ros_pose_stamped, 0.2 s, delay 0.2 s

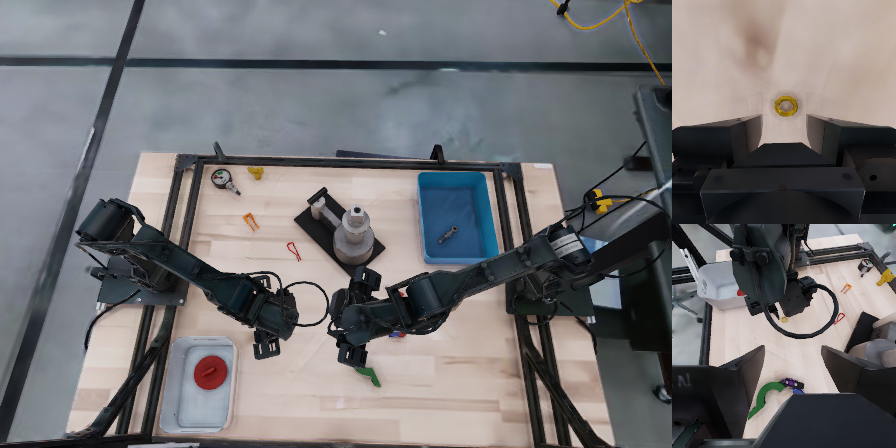R -118 22 198, 13 63 -77, 98 -19 1, 63. L -98 178 35, 3 -16 -99, 97 23 -1, 36. Camera -297 23 1031, 42 1 -91, 3 -100 1
right_pose: {position: {x: -0.1177, y: 0.0216, z: 0.1984}, orientation: {x: -0.726, y: -0.598, z: -0.265, w: 0.214}}
right_gripper: {position: 0.0631}
left_pose: {position: {x: -0.0981, y: 0.1778, z: 0.0346}, orientation: {x: 0.619, y: 0.781, z: -0.055, w: 0.061}}
left_gripper: {position: 0.0356}

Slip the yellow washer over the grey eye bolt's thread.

right_pose: {position: {x: -0.1177, y: 0.0217, z: 0.1986}, orientation: {x: -0.726, y: -0.598, z: -0.265, w: 0.214}}
right_gripper: {position: 0.0622}
left_pose: {position: {x: -0.0971, y: 0.1771, z: 0.0257}, orientation: {x: 0.619, y: 0.781, z: -0.054, w: 0.061}}
left_gripper: {position: 0.0364}
